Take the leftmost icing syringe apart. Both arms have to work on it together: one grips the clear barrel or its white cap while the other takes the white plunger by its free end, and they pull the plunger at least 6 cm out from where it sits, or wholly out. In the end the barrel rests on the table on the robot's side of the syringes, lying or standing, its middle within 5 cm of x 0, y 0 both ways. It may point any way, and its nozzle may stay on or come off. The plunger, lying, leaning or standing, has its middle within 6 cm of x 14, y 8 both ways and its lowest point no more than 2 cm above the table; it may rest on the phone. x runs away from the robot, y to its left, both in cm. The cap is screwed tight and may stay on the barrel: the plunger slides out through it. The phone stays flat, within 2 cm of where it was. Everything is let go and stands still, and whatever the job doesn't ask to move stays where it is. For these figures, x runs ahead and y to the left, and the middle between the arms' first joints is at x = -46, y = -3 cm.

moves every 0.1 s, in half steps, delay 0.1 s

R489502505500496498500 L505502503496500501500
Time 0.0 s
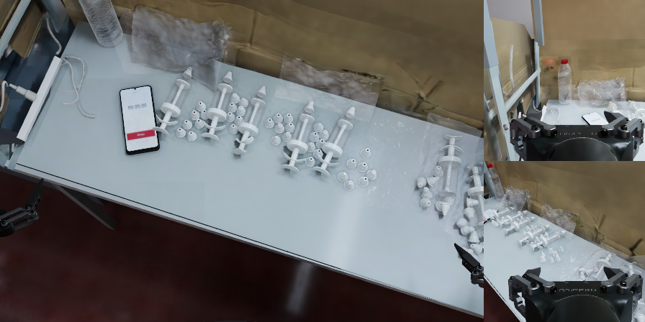C571 R601713293468558575592501539102e600677151 L402713322523527593597502475102e391719165

R477502508501492496500 L510506506492500502500
R452506516501482494500e525462517 L523508511487504505500e437466521
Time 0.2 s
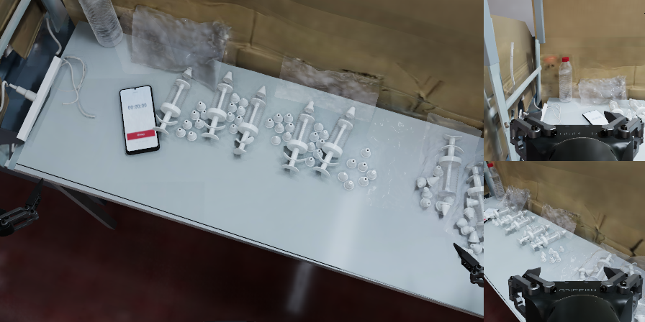C571 R600713294467558574591499541102e602676151 L402714322523530593597502476102e388718166

R435508522500476492500e537454526 L530512513481504507500e407442533
R444510515501480494500 L525514510483504506500
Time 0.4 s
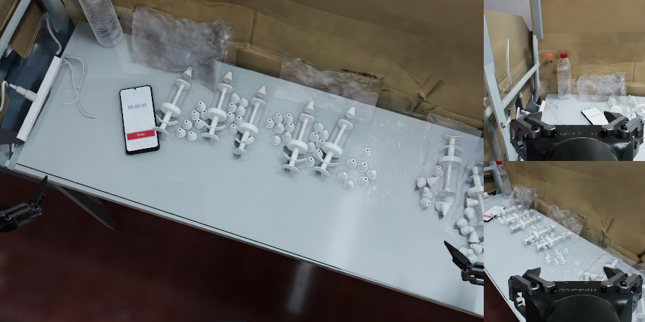C571 R595714296464559573589498546102e603673153 L404715324523535591597502475102e383715168

R445508517501482494500 L529514511485504506500
R437510521500482492500e533476533 L530518515483502506500e404408548
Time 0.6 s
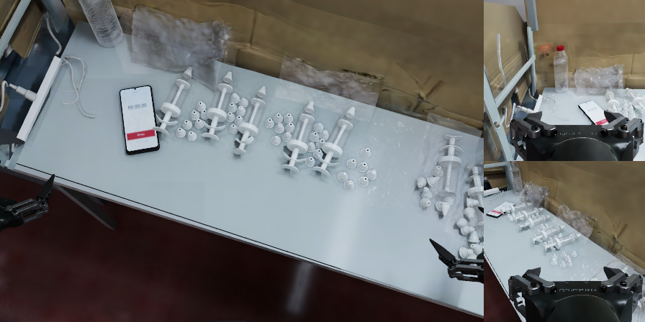C571 R590714297460559570585495552102e607671155 L407716325523541588597502474102e375709172

R426508524500478492500e538474540 L539522515481504507500e406402562
R446506513499484496500 L527518510487504505500
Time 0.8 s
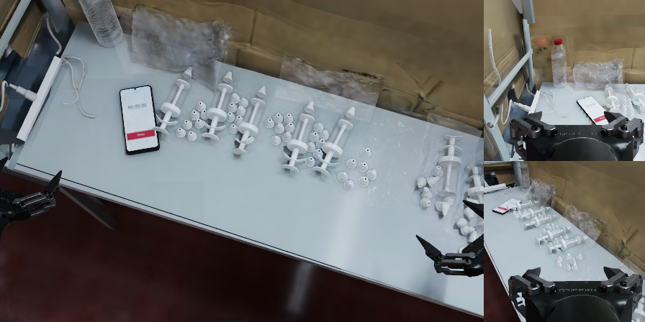C571 R581715300457561567580492559102e611669160 L411718327523548585596502473102e364699179

R446506517501484496500 L528518512489504505493
R437508521502482493500 L535526518484502504493e445438581
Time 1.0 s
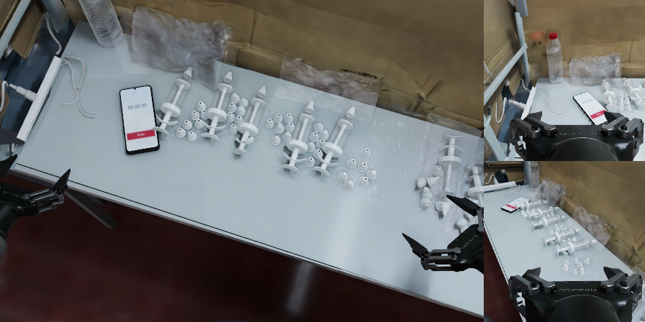C571 R577716302455561565577491563102e614668164 L414720328523552582596502472100e358693186

R425508522502478493500 L541526525483502506495e438414603
R446506515501484496500 L527520516487502507500
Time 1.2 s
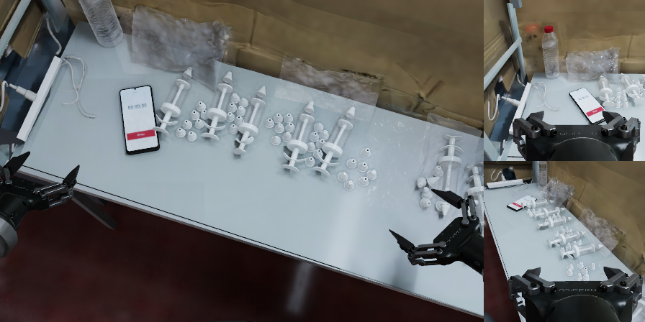C571 R569717304452562562572488568102e617667168 L418723331522558579596502471095e353686194

R446506517501486494492 L527518516487502507488
R437506521500482492492 L534524521482502504488e468392606
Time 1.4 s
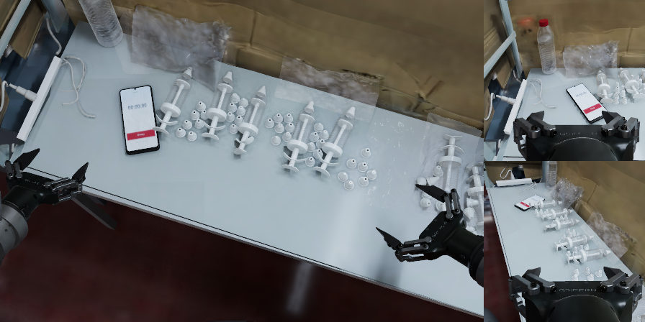C571 R566717306450563560570487571101e619667172 L420724332522560577596503471094e349680201

R425506522501478494494 L537524526483502506492e480368622
R448506516501486496500 L521520520487500507500
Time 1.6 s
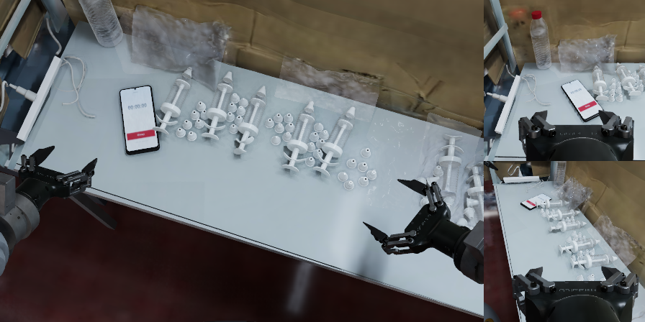C571 R557718309447564556563485576094e623666179 L425727335521567571595502470084e347666214

R448508515501486494495 L525520517487502507489
R439508521501482494495 L532524521485502506489
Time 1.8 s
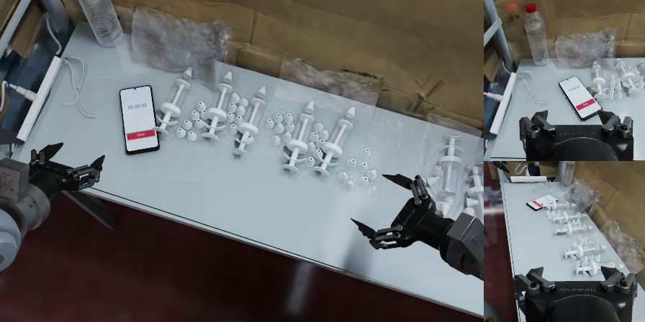C571 R554719310447565554560484578094e625665184 L427728336521569569595502469082e347659222

R427506522501478494500 L535526527483502506492e538384614
R451506518501484494500 L521520520489500505500e534408580
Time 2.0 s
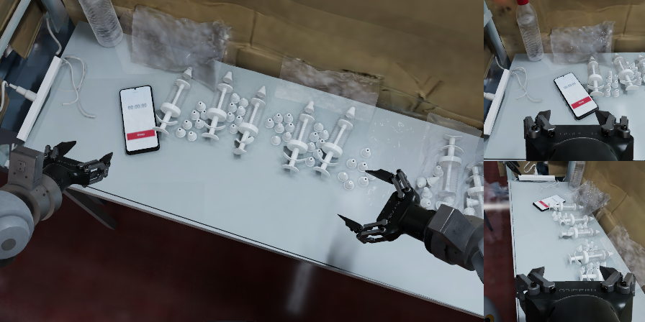C571 R545719312444566550552482583090e628664193 L433732338521575563595501468073e350647235

R451506518501484494495 L516516523489500507488
R442508522502484493495 L529526520483502506489
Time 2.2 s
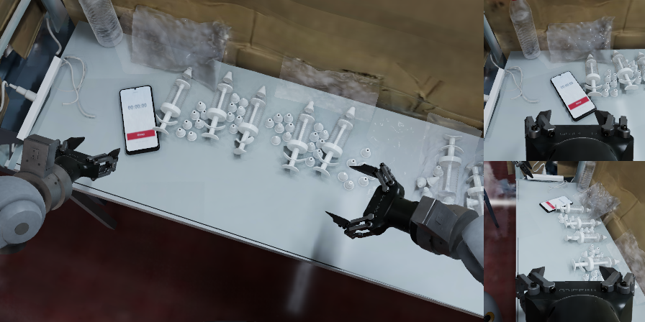C571 R541720314443567547548481586088e630663201 L435734340519578559595501468070e354639244

R431508523502480493500 L536520530485502508492
R452508516501486494500 L524516523489500505500
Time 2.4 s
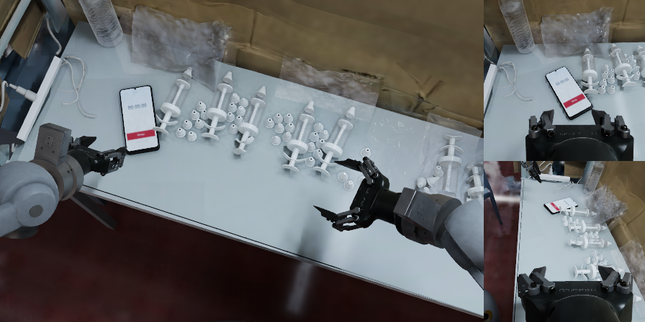C571 R535720316442568545543479588086e630663208 L438735342518581556594502467063e358635250

R453508517501486494495 L524518523489502505488
R440508523501482494495 L530524522483502506489
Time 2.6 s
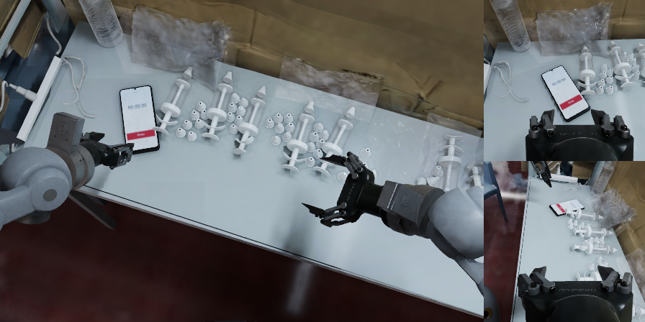C571 R529721318441569541536478590084e631661218 L442738344517584551594502466058e364631258

R432508525500480492500 L535524527483502506493e569464572
R453506517501486494500 L523516525490500502500e553472549
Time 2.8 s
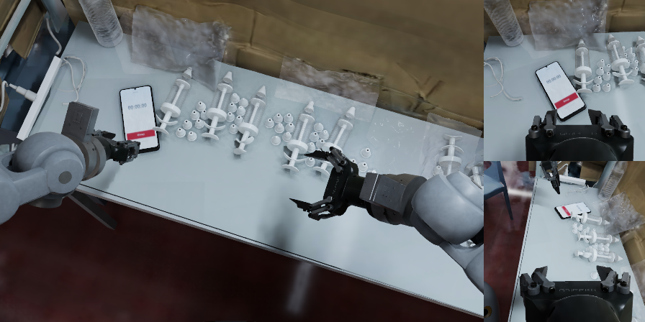C571 R524722320440570538531477592081e630661225 L445740345516587546594501465052e368629263

R455504517501486494495 L515520521489500505488
R451506520502484493495 L518526516483500506488
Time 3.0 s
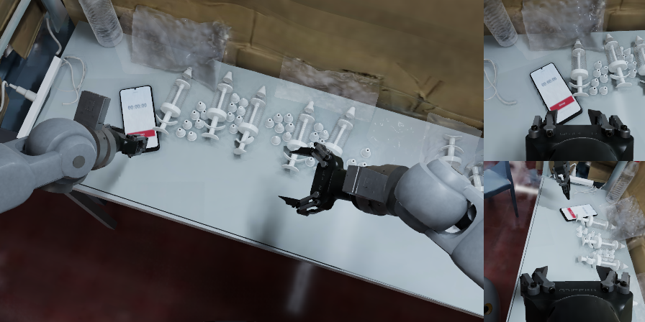C571 R519723321440572534526476594080e629660233 L448741347515589543594501465050e374626269

R451504518502482493500 L521520520487502505492
R461504516501486496500 L515514521491500504500
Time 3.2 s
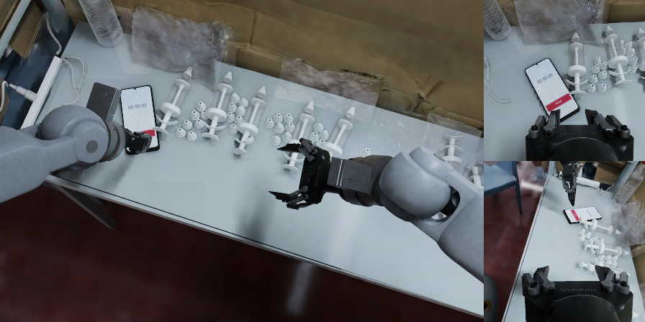C571 R514724323440573531519475595076e627659240 L450744348513592537593501464041e379625273

R478500511500494498500e487480532 L507510511494498501500e540478519
R483500508500494498495e488476526 L508508508496500501488e541474517
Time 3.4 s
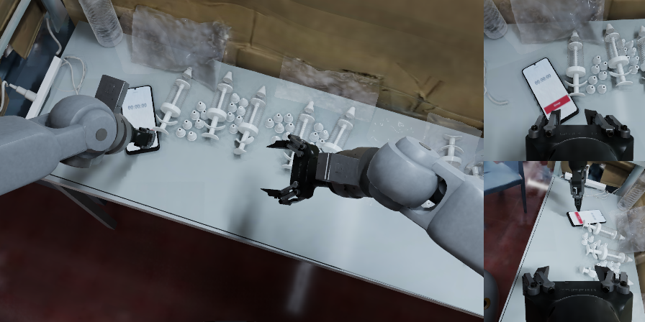C571 R510724324439574528515475596076e625657246 L453746350513593533593500464040e384623277

R483502508501492498495 L502512508495500503488
R481502507501492498500 L506512507495500503492
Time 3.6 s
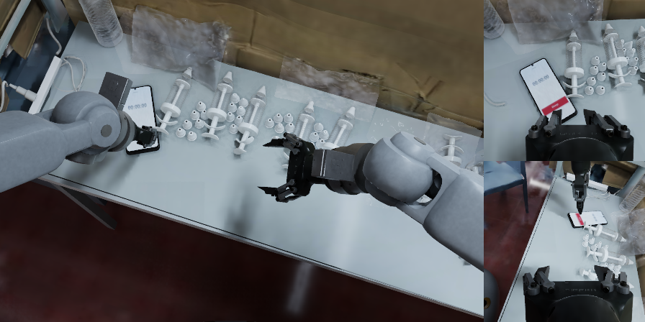C571 R509724325439574528513475596073e624655248 L453746350512594532593500464034e387622278

R485502506501494498500 L506512507495500503500
R487500505 L506508507e532488513
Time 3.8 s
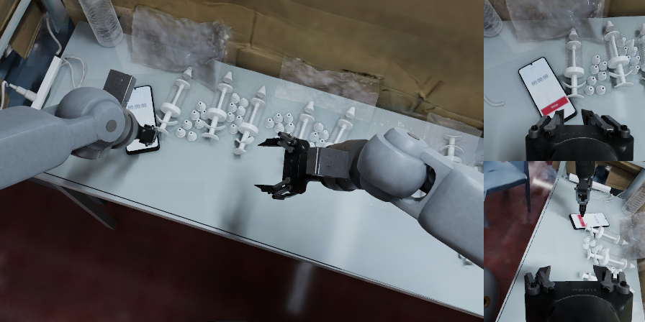C571 R506724326439575526510474596071e623655251 L453748351511595530593501464029e390622280

R489500505500496498500 L505506505496500501500e531484509
R493500504e491480514 L499504504
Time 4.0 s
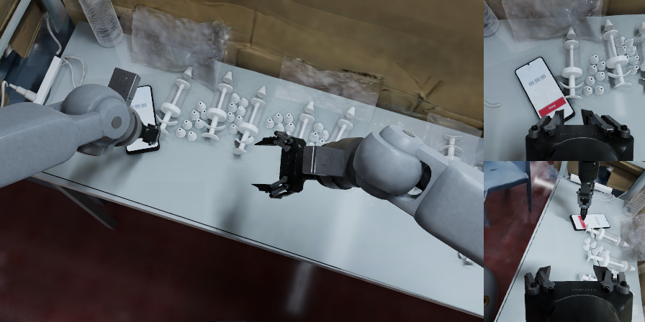C571 R505724326439575525508474596071e622654252 L454749351511595528593500464029e393621281

R495500503e492478510 L499506504
R497500503501498498500 L500510502
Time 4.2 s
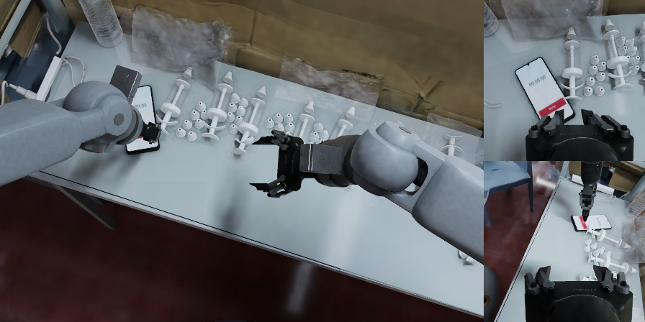C571 R505724326439575525508474596071e621653253 L454749352511595528593500464029e394620281

R494500501 L502512500498500500500e525490508
R494500501 L500508502e526486506
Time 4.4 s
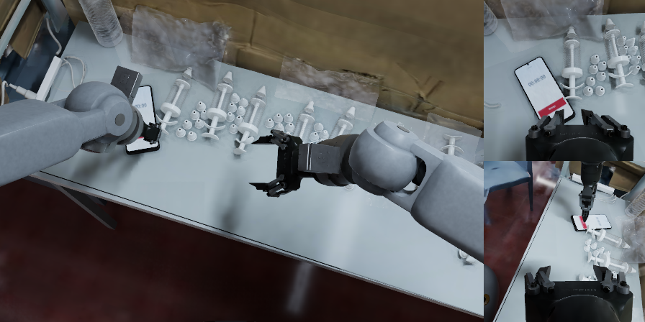C571 R504724326439576525507474596071e621651254 L455750352511595528593500464029e395620282

L497500505
L497500503
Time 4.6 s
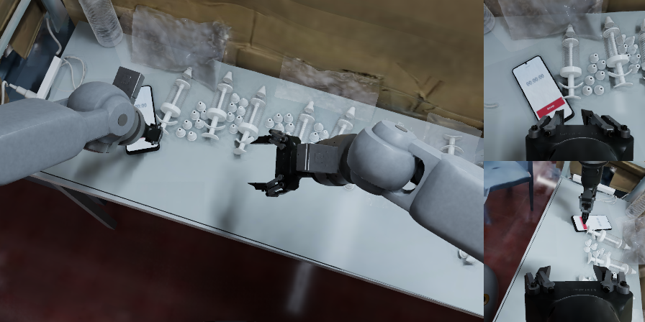C571 R504724326439576525507474596071e621651254 L455750352511596527593500464029e397619282

hold
hold
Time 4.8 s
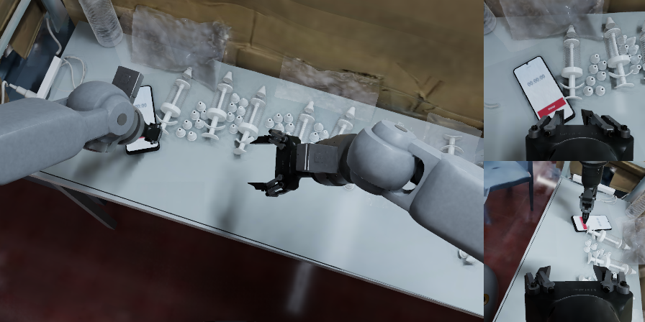C571 R504724327440576525507474596071e621651254 L455750352511596528593500464029e397619282

L502500508
L506500515
L510504526
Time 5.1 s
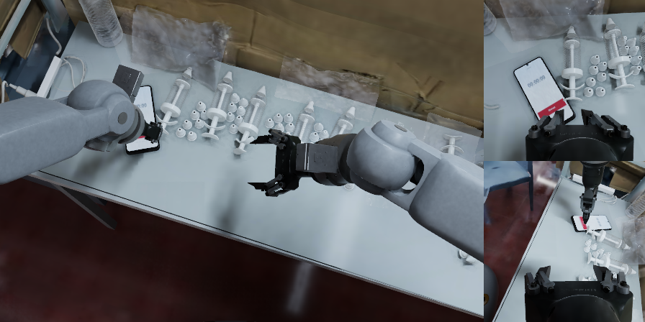C571 R504724327440576525507474596071e621651254 L455750353510596528593500464029e398619283

L517508535
L513516530e534508521
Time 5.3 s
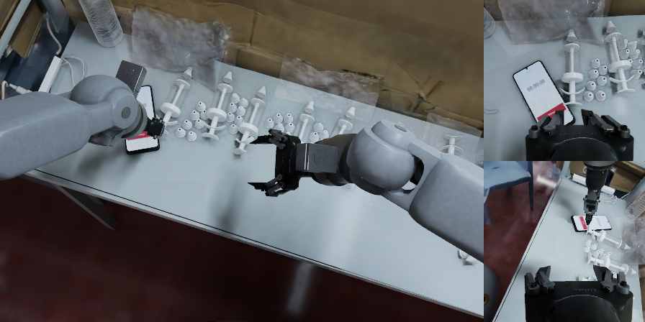C571 R504724327440576525507474596071e621651254 L457751357510596527593500464029e401620285

Re496484501 L508520523e531508517
Re497482503 L499530515
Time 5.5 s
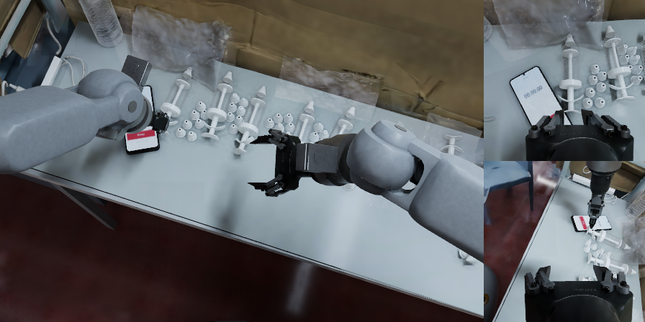C571 R504725326439576525507474596071e620650255 L458753359511596528593500464029e403621287

L499538513
L500536508
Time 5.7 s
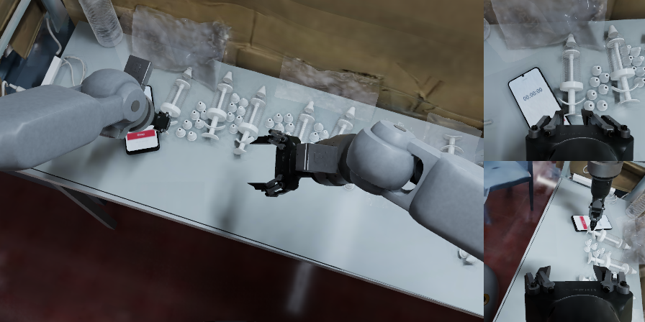C571 R504725327440576525507474596071e620649255 L458756360511596528593500464029e405623288

L502528508
L502518508
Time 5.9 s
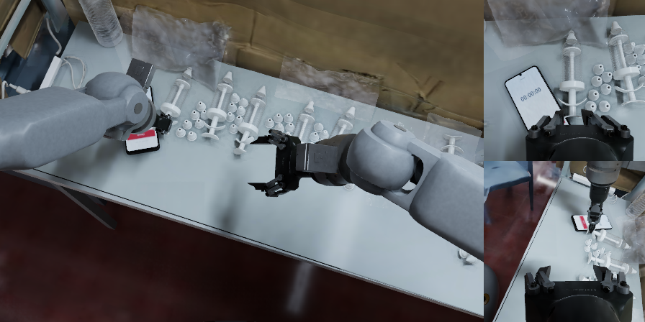C571 R504725327440576525507474596071e620649255 L458760361511596527593500464029e406625290

L501512504
Re496486501 L499506504500498500471
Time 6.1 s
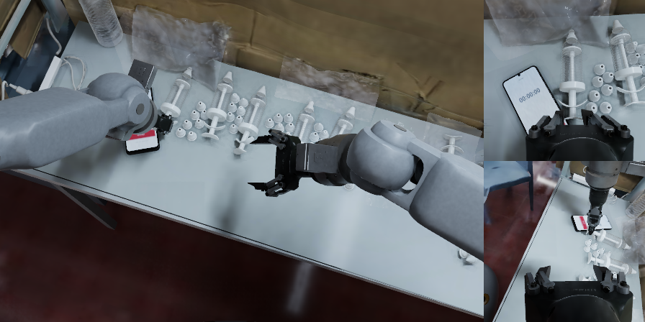C571 R504725327440576525507474596071e620648255 L458761361511596527593500464029e406626290

Re496486501 L500504502500500500471
L500502500500500500483
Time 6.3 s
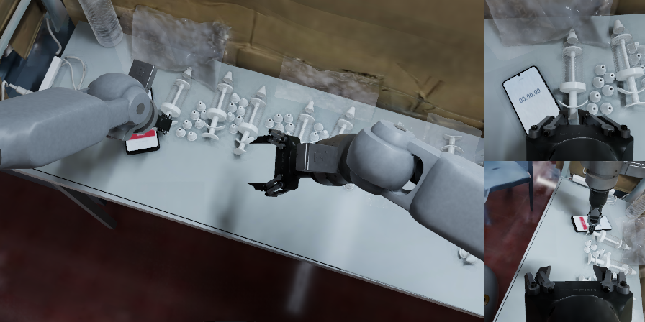C571 R504724327439576525507474596071e620648255 L458761361510596527593500464012e406626290

L500500500500500500495
L500500500500500500495
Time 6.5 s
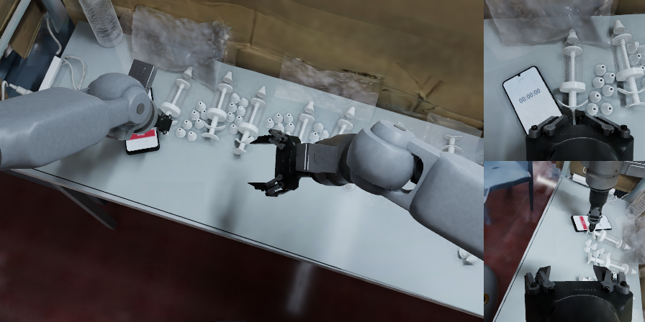C571 R504724327440576525507474596071e620647255 L458761361511596527593500464006e406626290

L500500500500500500495
L500492500
L500482500
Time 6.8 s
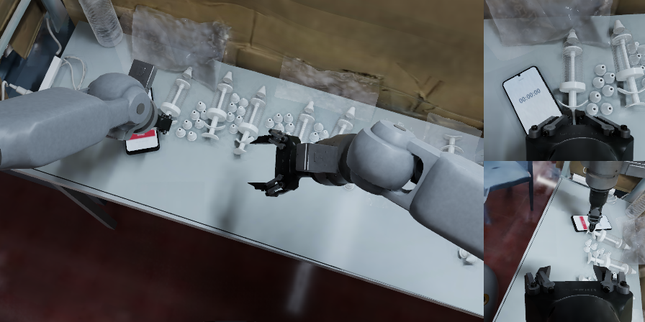C571 R504724327440576525507474596071e620647255 L458761361510596527593500464006e406626290

L500458500
L499442496500502500495
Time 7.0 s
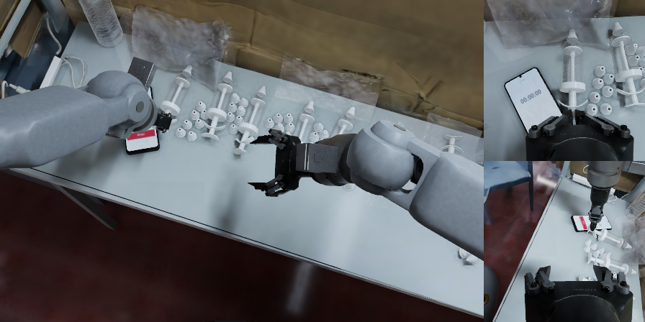C571 R504724327440576525507474596071e620647255 L458757361510596527593500464006e406624289

R496500501500496500500 L496440491500512500495
R491502504500494498500 L491450480500522500495
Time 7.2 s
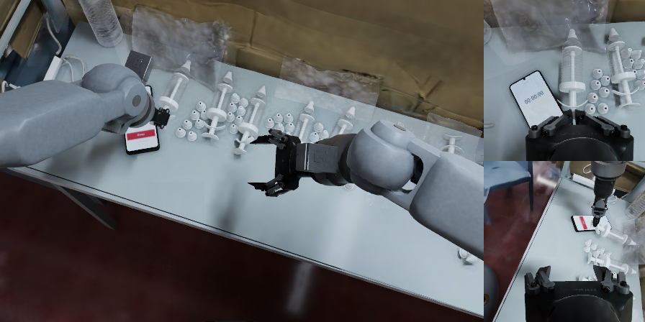C571 R503724327439575524506474596071e619647255 L458751361511596527592500460006e404620286

R478508509499490496500e474476537 L484472467500530500495e489460470
R464510513501484494500e463472552 L479488456498534500495e493462473
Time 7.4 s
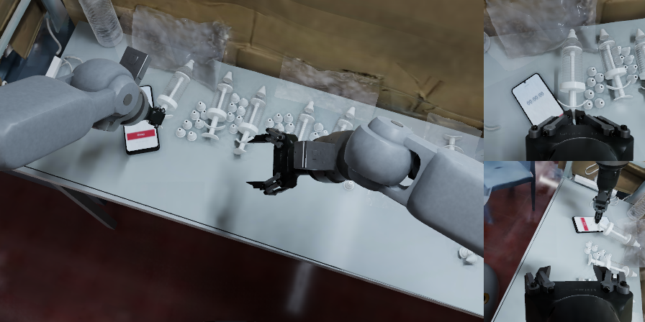C571 R502725327439576523503474596071e618646258 L457747359514595527588500453006e403618284

R453514517502482491500 L473500447499536502495
R442516522502480491500 L475502446500536498495
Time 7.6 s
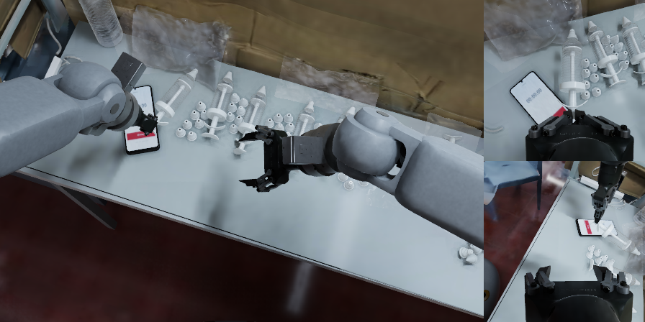C571 R497726329440578519495473596071e612643265 L454746353517596524579501439006e400614281

R437518521500480492500 L474504444498534499495e494470475
R436518526500482492500 L474502444498534500495e509464477
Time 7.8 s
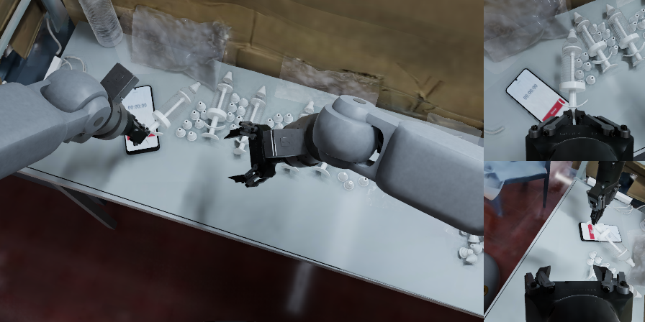C571 R490728331441580514487473595071e606641272 L452747348521595521571500429006e399611278

R438520525500482492500 L473500449500536502495
R444520522501482494500 L476502450498532500495
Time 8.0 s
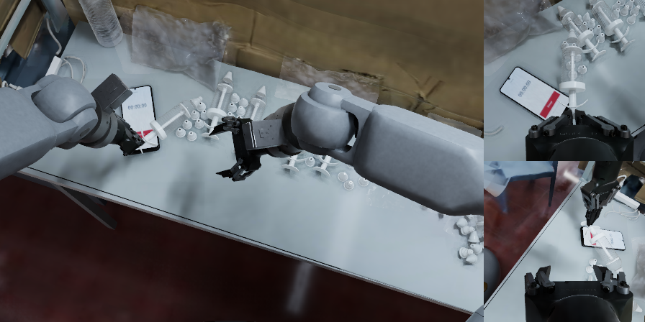C571 R485729333442581512482473595071e601641277 L450747344523596519562501422006e399609276

R462514515501488496500 L483502465498520500495
R470514513501492496500 L490500474500516500495e504486489
